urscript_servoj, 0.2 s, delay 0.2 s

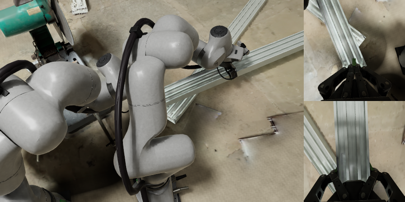R joints -3 39 -44 -117 28 160 20, 425 -728 86, 3 -37 -93, -98 -18 4, 90. L joints -70 18 17 -127 -60 152 98, 338 -286 122, -8 -46 -88, -99 16 1, 0. Camera -254 -143 1107, 51 -14 -85, -26 -97 0
servoj([-0.0492, 0.6734, -0.7623, -2.0497, 0.4904, 2.8010, 0.3412]) # right
rq_move(4) # right
servoj([-1.2253, 0.3137, 0.2949, -2.2081, -1.0423, 2.6449, 1.7144]) # left
rq_move(255) # left

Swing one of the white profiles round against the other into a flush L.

servoj([-0.0544, 0.5781, -0.8205, -2.1947, 0.4999, 2.8374, 0.3418]) # right
rq_move(115) # right
servoj([-1.2074, 0.3070, 0.2764, -2.2024, -1.0683, 2.5932, 1.7981]) # left
